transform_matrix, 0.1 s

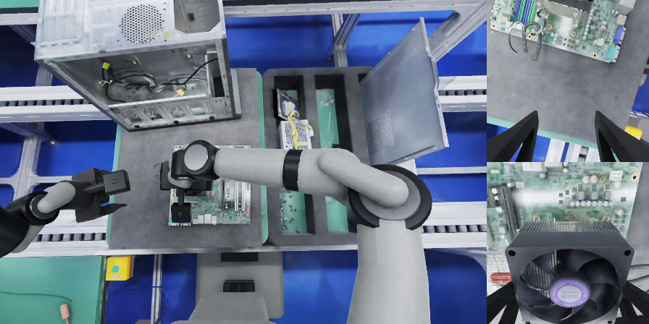R 368 106 107, 1 0 -100, 1 100 0, 80. L 323 265 169, 9 -33 -94, -97 -26 0, 49. Base. Camera 260 -38 770, 23 1 -97, 0 -100 -1
right matrix: -1.000 0.015 0.007 0.368 0.015 1.000 0.001 0.106 -0.007 0.001 -1.000 0.107; gripper: 0.080
left matrix: 0.243 -0.966 0.085 0.323 -0.909 -0.258 -0.329 0.265 0.340 0.003 -0.941 0.169; gripper: 0.049
base: 0.000 0.000 0.000

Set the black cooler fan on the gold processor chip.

right matrix: -1.000 0.015 0.007 0.368 0.015 1.000 0.001 0.107 -0.007 0.001 -1.000 0.107; gripper: 0.039
left matrix: 0.244 -0.966 0.086 0.323 -0.909 -0.258 -0.328 0.266 0.339 0.002 -0.941 0.169; gripper: 0.050
